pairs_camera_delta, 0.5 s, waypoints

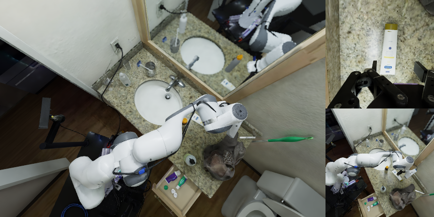R 322 89 852, 3 22 98, -58 80 -16, 73. Camera 1001, 0 -23 -97

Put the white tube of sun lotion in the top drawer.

position x=+2 y=+31 z=+126 rotation rx=-0.6 ry=-1.0 rz=+1.0 grip=+1
